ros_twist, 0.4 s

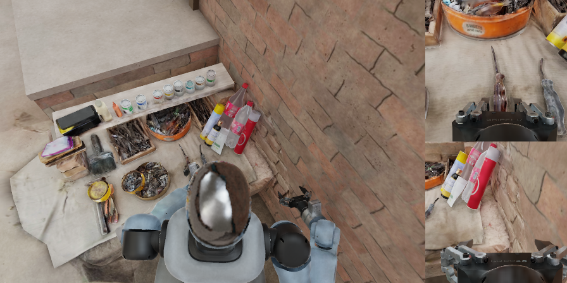R 298 -343 235, 78 20 -59, 26 -96 3, 104. L 502 143 16, 67 25 -70, 35 -94 0, 35. Camera -132 20 1375, 51 0 -86, 3 -100 2

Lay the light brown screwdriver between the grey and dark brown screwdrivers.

right_twist: {linear: {x: 0.000, y: 0.000, z: 0.000}, angular: {x: 0.00, y: 0.00, z: 0.00}}
right_gripper: {position: 0.104}
left_twist: {linear: {x: 0.047, y: 0.024, z: 0.153}, angular: {x: 0.24, y: 0.15, z: -0.51}}
left_gripper: {position: 0.035}
